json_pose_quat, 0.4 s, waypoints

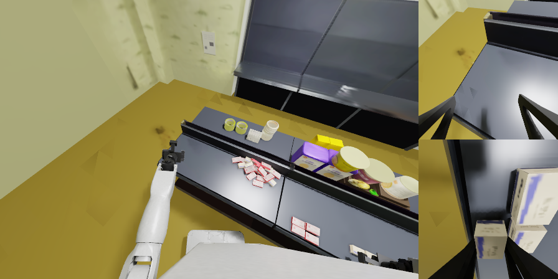R 32 -776 31, -8 -17 -98, 90 -43 0, 36. L 605 295 177, 79 7 -61, -2 -99 -14, 89. Base. Camera 158 60 955, 58 1 -82, 2 -100 0
{"right": {"position": [0.032, -0.776, 0.031], "rotation": [0.049, 0.841, 0.533, -0.078], "gripper": 0.036}, "left": {"position": [0.605, 0.295, 0.177], "rotation": [0.059, -0.897, 0.037, -0.436], "gripper": 0.089}, "base": [0.000, 0.000, 0.000]}

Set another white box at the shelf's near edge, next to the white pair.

{"right": {"position": [0.033, -0.777, 0.026], "gripper": 0.051}, "left": {"position": [0.605, 0.294, 0.177], "rotation": [0.059, -0.897, 0.037, -0.437]}, "base": [0.000, 0.000, 0.001]}
